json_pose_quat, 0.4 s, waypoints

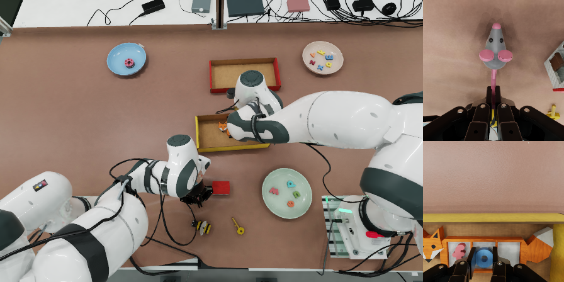R 371 -90 32, 0 -1 -100, 5 -100 1, 25. L 37 91 31, -46 -12 -88, 24 -97 0, 6. Camera -12 26 938, 33 2 -94, -1 -100 -2
{"right": {"position": [0.371, -0.090, 0.032], "rotation": [0.005, 1.000, 0.026, 0.001], "gripper": 0.025}, "left": {"position": [0.037, 0.091, 0.031], "rotation": [0.032, 0.962, 0.118, -0.243], "gripper": 0.006}}

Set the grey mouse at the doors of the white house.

{"right": {"position": [0.371, -0.090, 0.034], "rotation": [0.003, 1.000, 0.022, -0.004], "gripper": 0.039}, "left": {"rotation": [0.032, 0.962, 0.120, -0.241], "gripper": 0.026}}
